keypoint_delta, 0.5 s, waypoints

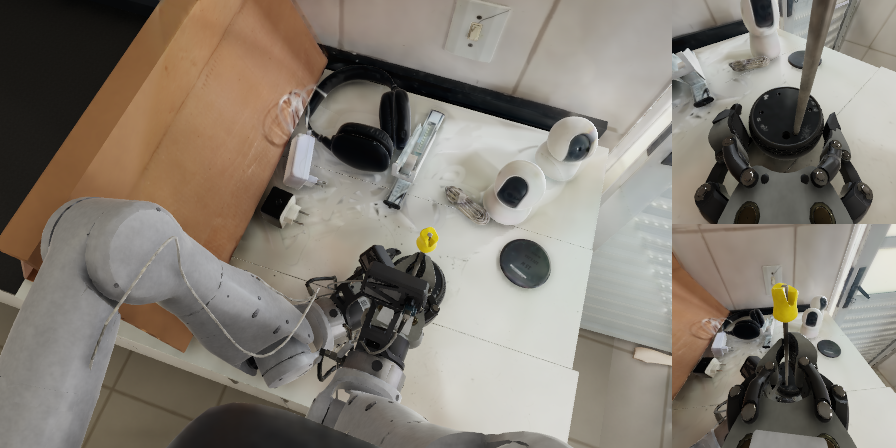R 109 698 252, 40 6 91, 92 0 -40, 5. L 127 875 275, 85 25 46, 47 0 -88, 103. Camera 904, 0 92 40, 100 0 0

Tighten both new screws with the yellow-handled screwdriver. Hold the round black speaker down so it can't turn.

R514486495478499505470499514 L501500500480499536519499464
